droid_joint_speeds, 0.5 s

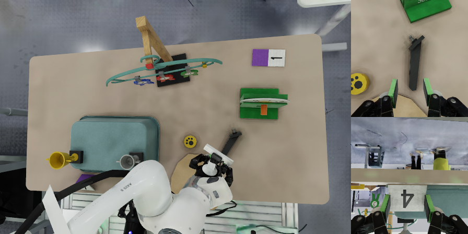R joints 40 16 47 -134 -83 107 -36, 230 75 31, 85 1 -52, -1 100 0, 61. L joints -59 19 -1 -111 35 154 -64, 373 -210 82, 43 -27 -86, -39 -91 10, 46. Camera 467 -210 860, 5 19 -98, 1 -98 -19

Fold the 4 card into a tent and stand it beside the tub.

[0.00, 0.00, 0.00, 0.00, 0.00, 0.00, 0.00, 0.76, -0.03, 0.08, 0.01, 0.09, 0.09, -0.01, 0.11, 0.47]
